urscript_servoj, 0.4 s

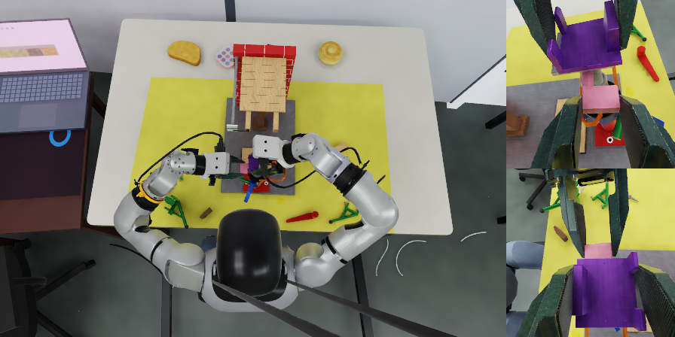R joints -132 -72 102 -9 89 30 48, 253 -13 236, 1 73 -68, 100 0 1, 42. L joints -57 63 -19 -25 -49 40 -56, 249 23 204, 8 -88 -48, -98 3 -21, 26. Camera -5 0 1024, 30 -1 -96, 0 -100 1
servoj([-2.3026, -1.2608, 1.7841, -0.1619, 1.5479, 0.5218, 0.8465]) # right
rq_move(120) # right
servoj([-0.9930, 1.0944, -0.3336, -0.4383, -0.8492, 0.7049, -0.9825]) # left
rq_move(172) # left

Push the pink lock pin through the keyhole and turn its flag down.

servoj([-2.3026, -1.2626, 1.7841, -0.1618, 1.5479, 0.5230, 0.8457]) # right
rq_move(255) # right
servoj([-0.7800, 1.1291, -0.2730, -0.6013, -0.6052, 0.4095, -0.8591]) # left
rq_move(255) # left
